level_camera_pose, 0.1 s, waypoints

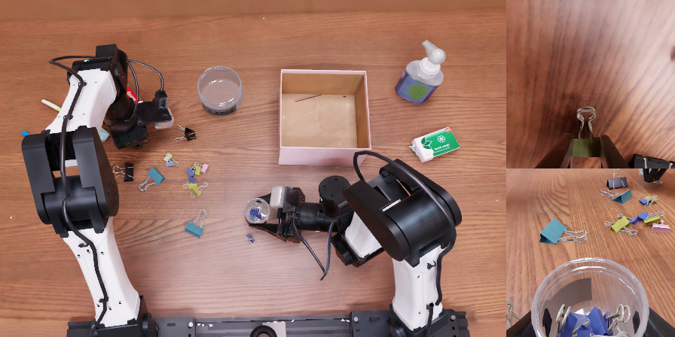R 5 878 210, -94 30 14, 15 1 99, 50. L -270 884 376, 1 100 -9, 40 -8 -91, 18. Camera 908, -1 94 33, 100 1 0
R501719303406530514515501599050 L433721344501600491540492409018

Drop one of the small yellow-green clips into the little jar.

R501719303406530514515501599045 L435711344500600498540499409012
